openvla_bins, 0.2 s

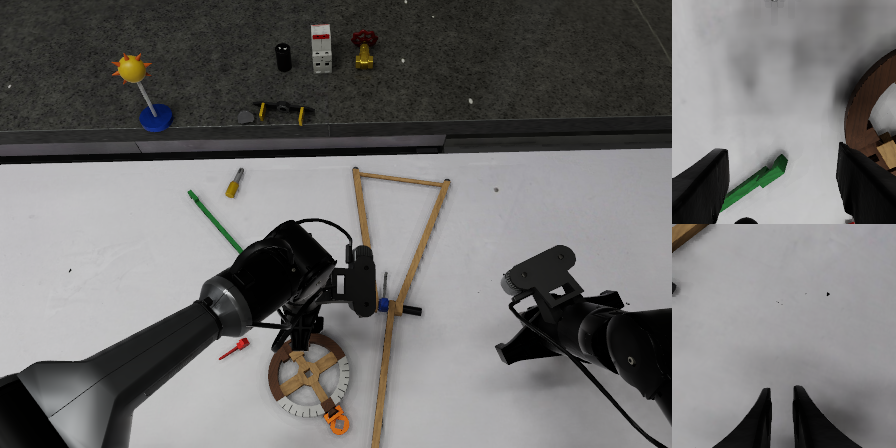R 256 123 599, -4 7 100, 90 -42 7, 8. L -42 110 664, 1 31 95, -2 95 -31, 58. Camera 710, 0 -48 -88

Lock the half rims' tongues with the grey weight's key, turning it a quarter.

128 128 128 128 128 128 20 123 113 133 139 119 104 148
